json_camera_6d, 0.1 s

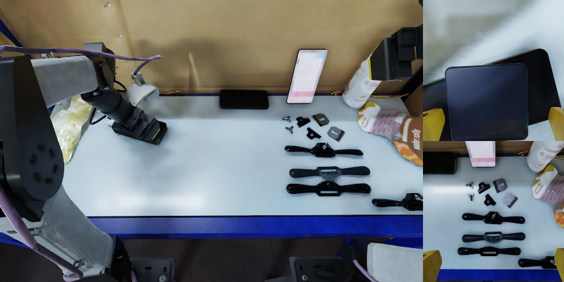R 317 -111 376, -1 8 100, 100 -2 1, 94. L -195 -46 636, 20 29 93, 82 48 -33, 85. Camera 562, 0 -54 -84
{"right": {"position": [0.317, -0.111, 0.376], "rotation": [-0.019, -0.997, 0.081, 1.000, -0.018, 0.013], "gripper": 0.094}, "left": {"position": [-0.195, -0.046, 0.636], "rotation": [0.541, -0.829, 0.145, 0.817, 0.476, -0.326], "gripper": 0.085}}

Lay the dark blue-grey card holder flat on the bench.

{"right": {"position": [0.317, -0.111, 0.376], "rotation": [-0.019, -0.997, 0.080, 1.000, -0.018, 0.013], "gripper": 0.094}, "left": {"position": [-0.196, -0.048, 0.647], "rotation": [0.523, -0.840, 0.142, 0.832, 0.467, -0.301], "gripper": 0.084}}
